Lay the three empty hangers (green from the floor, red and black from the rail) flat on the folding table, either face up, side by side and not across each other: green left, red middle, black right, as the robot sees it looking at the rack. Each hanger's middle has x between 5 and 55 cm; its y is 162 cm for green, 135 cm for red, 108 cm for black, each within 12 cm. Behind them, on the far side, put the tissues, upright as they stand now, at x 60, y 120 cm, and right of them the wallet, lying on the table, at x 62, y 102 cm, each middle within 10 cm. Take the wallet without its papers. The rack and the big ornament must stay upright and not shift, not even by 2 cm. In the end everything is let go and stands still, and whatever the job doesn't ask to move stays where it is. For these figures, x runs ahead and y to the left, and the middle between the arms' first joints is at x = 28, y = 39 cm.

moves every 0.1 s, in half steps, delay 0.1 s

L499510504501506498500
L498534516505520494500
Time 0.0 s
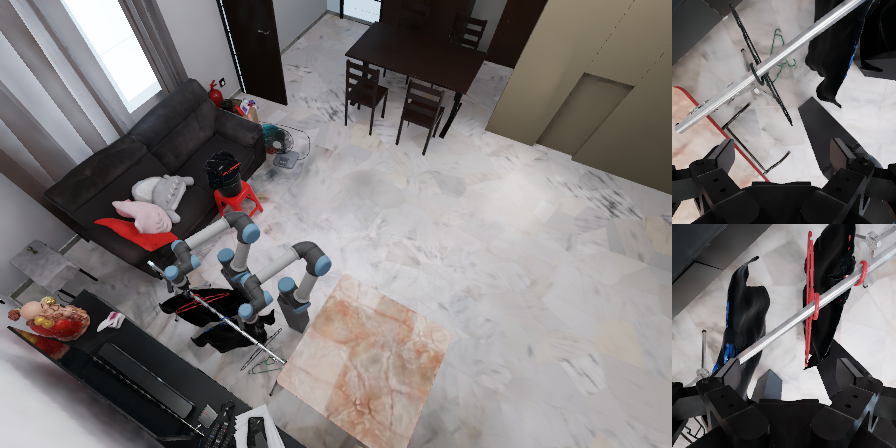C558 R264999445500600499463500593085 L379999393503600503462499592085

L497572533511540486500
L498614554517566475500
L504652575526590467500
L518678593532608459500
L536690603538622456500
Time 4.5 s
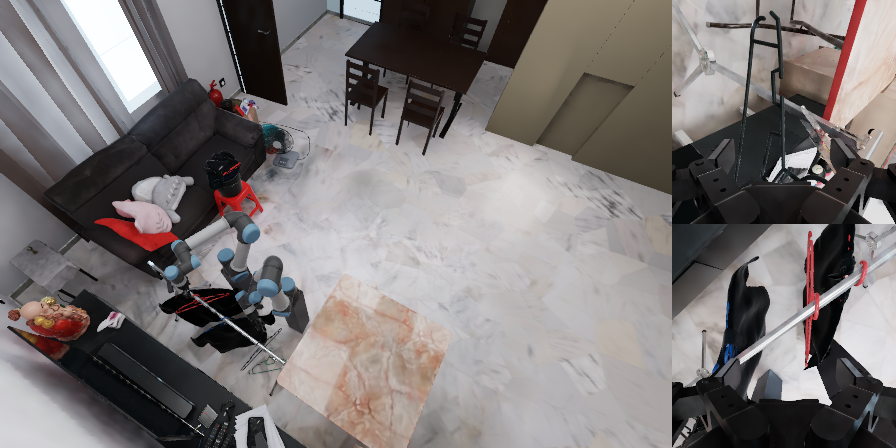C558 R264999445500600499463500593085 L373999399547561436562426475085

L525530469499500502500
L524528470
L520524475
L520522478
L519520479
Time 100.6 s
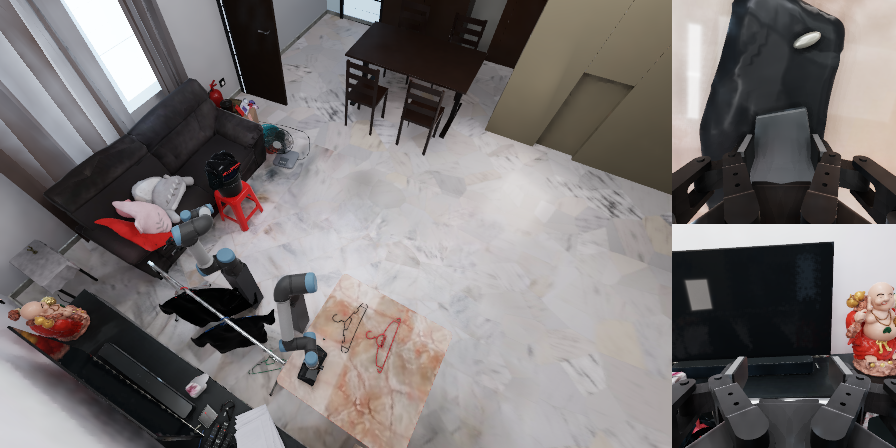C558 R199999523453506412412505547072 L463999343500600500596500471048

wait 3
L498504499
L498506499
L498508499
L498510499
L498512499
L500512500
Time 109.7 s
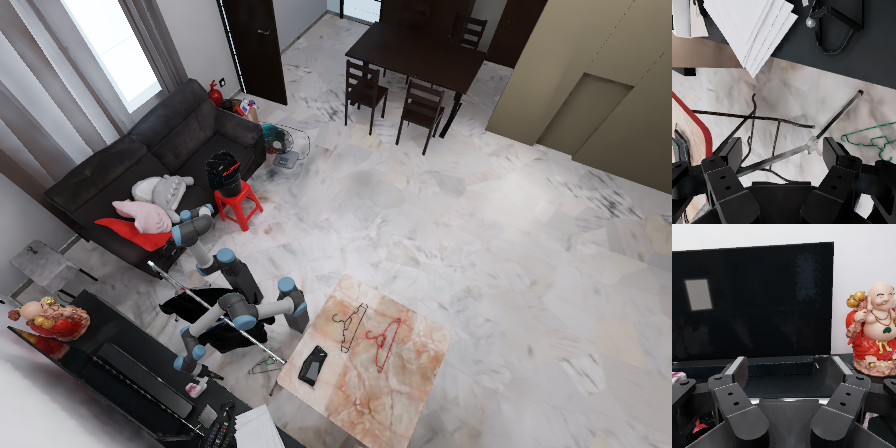C558 R199999523453506412412505547072 L312999326567571478434570526072

L329516602535582459500
L354516593530572462500
L378514582523560467500
L405512568518548474500
L433512549513534480500
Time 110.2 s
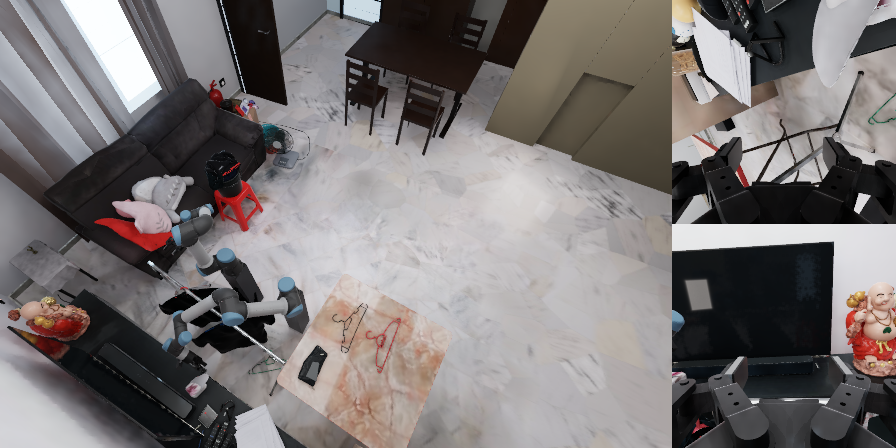C558 R199999523453506412412505547072 L287999340568563462466573560072

L459510532508522486500
L478510518505512491500
L491510508504506495500
L498508503
L500508500
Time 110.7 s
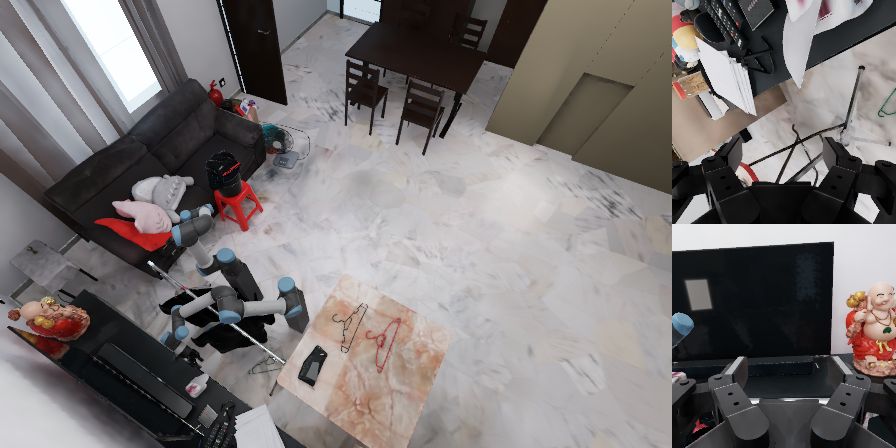C558 R199999523453506412412505547072 L280999345567560456478572566072

L502508501
L502508501
L500506500
L500504500
hold
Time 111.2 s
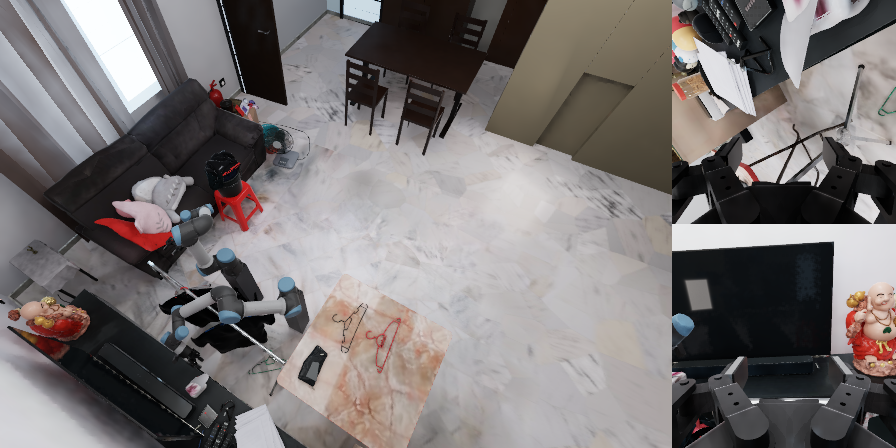C558 R199999523453506412412505547072 L280999345567560457479572567072

hold
L485516493490504497500
L448550484473516489500
L412584479455528482500
L401594480451532481500
L419576486461528484500
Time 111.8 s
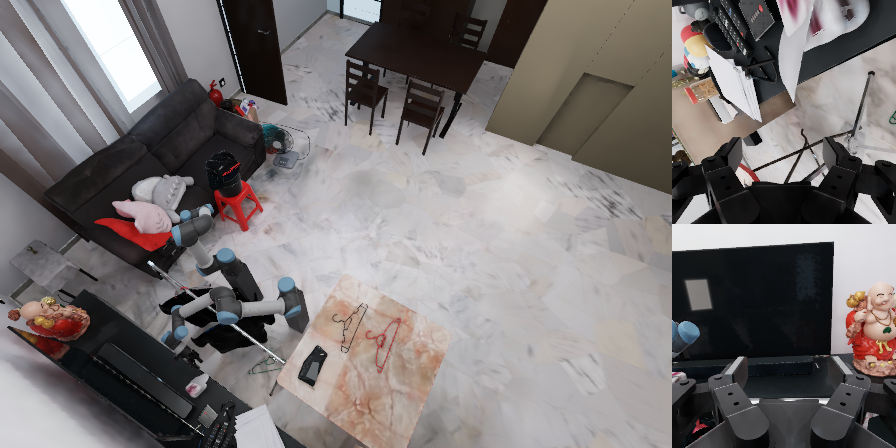C558 R199999523453506412412505547072 L275999344567554448485578561072

L445552492475520490500
L470528496487512494500
L484512498493506497500
L493504499
hold
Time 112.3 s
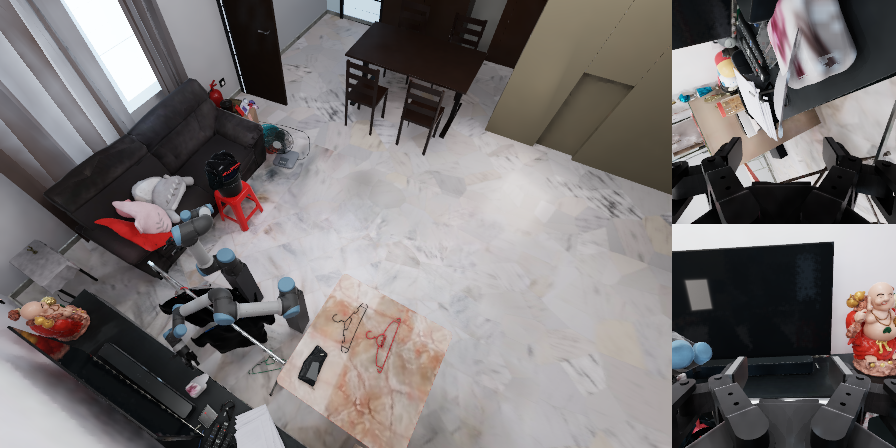C558 R199999523453506412412505547072 L267999343564542435495586551072

hold
hold
hold
hold
hold
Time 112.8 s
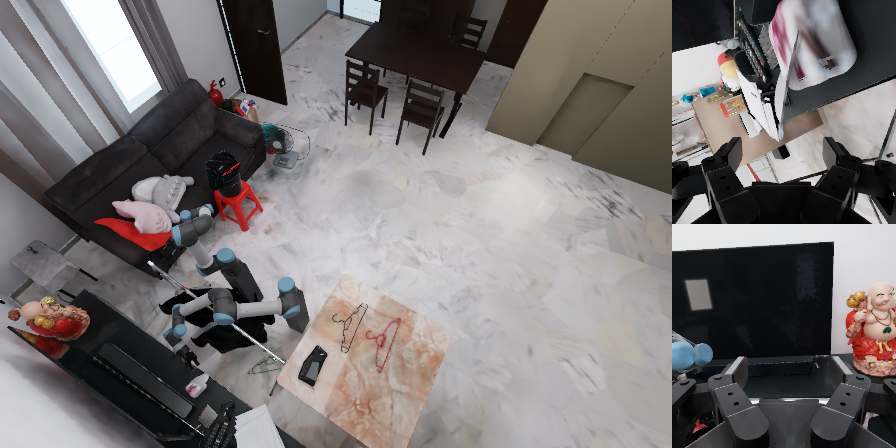C558 R199999523453506412412505547072 L267999343563541434496586550072

L507504491
L515508484502502501500
L523514475
L528516468502506501500
L530514465499506502500
L532512464499506502500
L533510462499506502500
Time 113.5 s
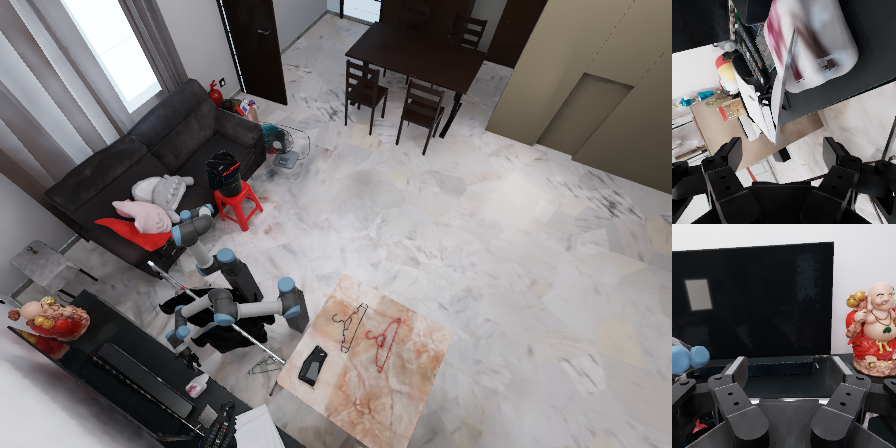C558 R199999523453506412412505547072 L269999340562541433497586551072

L532510464
L530508465499506502500
L527508466
L525506469500506500500
L522504472
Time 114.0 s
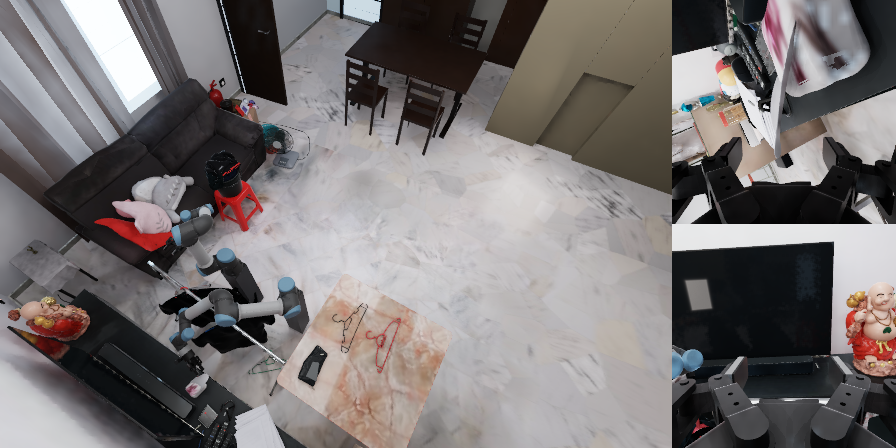C558 R199999523453506412412505547072 L274999335560541431498586550072

L521502473
L519502477
L517500478500502503500
L516500480
L515498481
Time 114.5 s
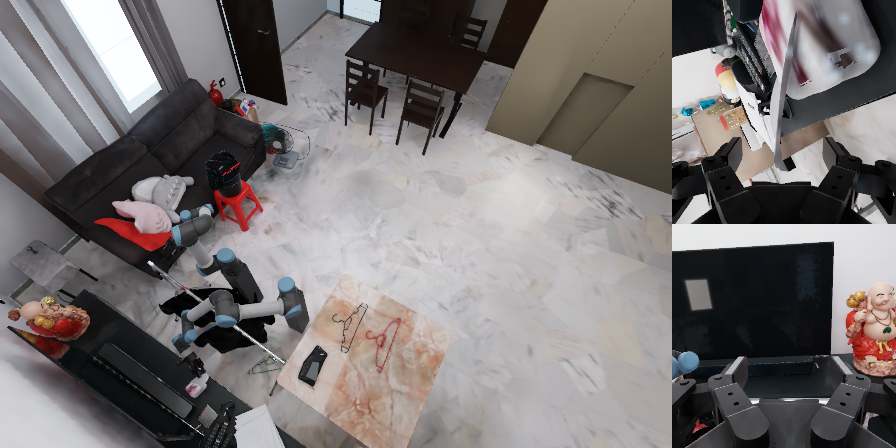C558 R199999523453506412412505547072 L277999332559541430499586551072

L514498483499502502500
L512498484
L510496485
L508496486500502500500
L508496486
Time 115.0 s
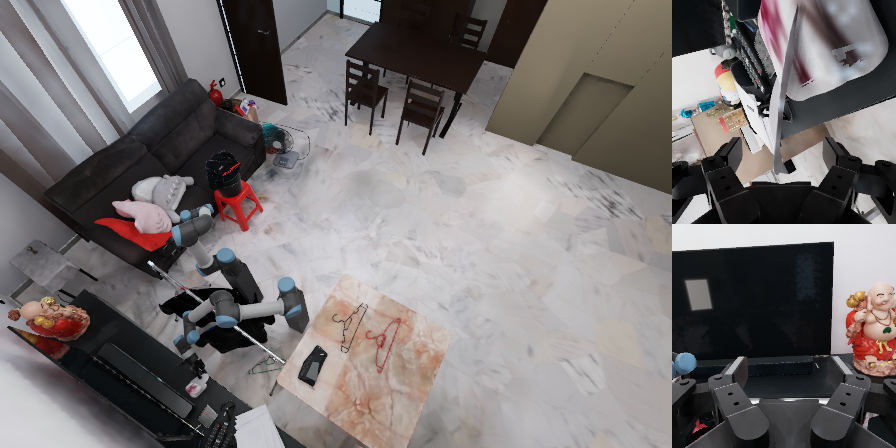C558 R199999523453506412412505547072 L278999330558541430500586551072

L507496488
L509496489
L509494489
L509494489500502503500
L507494491
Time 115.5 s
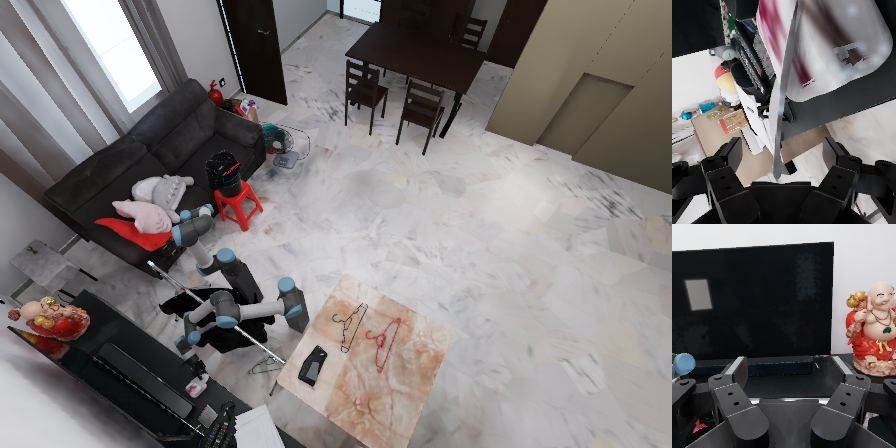C558 R199999523453506412412505547072 L279999329557541429500586551072

L506494489
L506494489
L506494489
L506494489
L506494489
